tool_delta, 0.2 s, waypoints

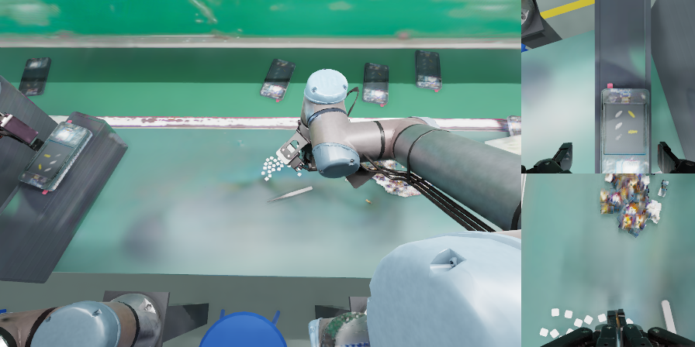R 119 709 357, 0 100 0, 11 0 -99, 4. L -503 490 300, 0 100 0, -94 0 33, 88. Camera 754, -1 91 41, 100 1 0

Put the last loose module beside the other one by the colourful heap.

R590562513501500500496 L500500500501500500500
